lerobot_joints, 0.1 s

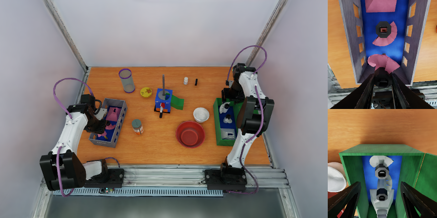R joints -8 116 100 -74 0 -5, 384 -362 116, 0 0 -100, -6 -100 0, 60. L joints 7 69 53 -67 0 16, 206 329 127, 10 1 -99, -16 -99 -3, 27. Camera -160 -12 966, 51 2 -86, 1 -100 -1
{"right_j1.pos": -8.2, "right_j2.pos": 115.6, "right_j3.pos": 99.7, "right_j4.pos": -73.8, "right_j5.pos": 0.3, "right_j6.pos": -4.5, "right_grip.pos": 65, "left_j1.pos": 6.8, "left_j2.pos": 69.4, "left_j3.pos": 52.8, "left_j4.pos": -66.9, "left_j5.pos": 0.3, "left_j6.pos": 16.4, "left_grip.pos": 29}

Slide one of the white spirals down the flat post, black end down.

{"right_j1.pos": -8.5, "right_j2.pos": 115.9, "right_j3.pos": 92.7, "right_j4.pos": -65.5, "right_j5.pos": 0.2, "right_j6.pos": -5.3, "right_grip.pos": 64, "left_j1.pos": 6.4, "left_j2.pos": 69.2, "left_j3.pos": 53.1, "left_j4.pos": -66.8, "left_j5.pos": -0.2, "left_j6.pos": 15.9, "left_grip.pos": 22}
